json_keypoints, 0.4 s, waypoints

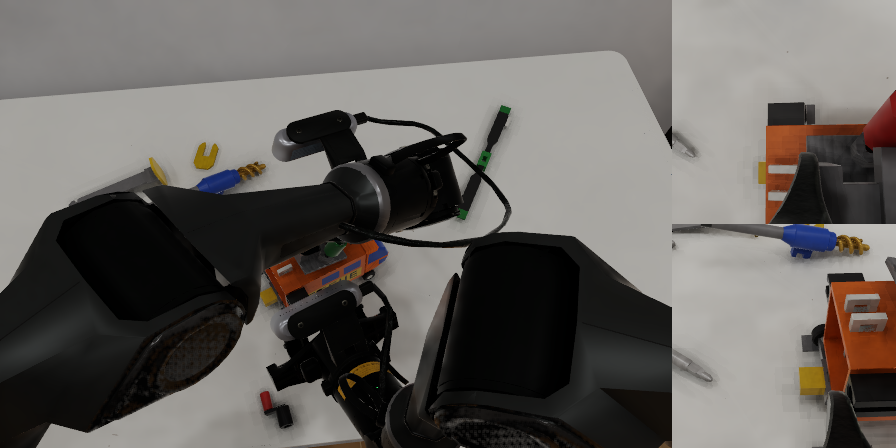R 286 26 85, 81 35 -48, 38 -92 -2, 38. L 370 5 136, 39 36 -85, 39 -90 -20, 57. Camera 19 24 718, 51 -6 -86, -11 -99 0
{"right": {"points": [188.8, -15.7, 142.3, 274.6, 52.8, 85.7, 297.0, -1.1, 84.5]}, "left": {"points": [323.3, -38.5, 237.9, 385.0, -29.7, 128.4, 355.0, 39.3, 144.0]}}

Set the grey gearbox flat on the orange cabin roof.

{"right": {"points": [203.2, -8.6, 131.1, 288.3, 58.0, 71.7, 310.3, 5.2, 71.5]}, "left": {"points": [323.4, -38.6, 237.9, 382.9, -24.7, 129.6, 357.1, 34.2, 142.9]}}
